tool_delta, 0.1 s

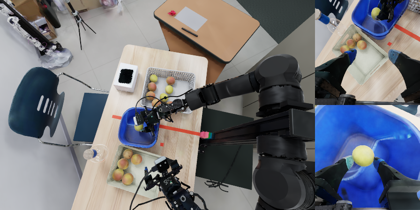R -96 789 125, -64 73 -24, -30 5 95, 47. L -10 662 -58, -45 74 51, 87 22 44, 77. Camera 850, 0 95 30, 100 0 0

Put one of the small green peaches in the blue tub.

R502499502501500499472 L497504499499499500501
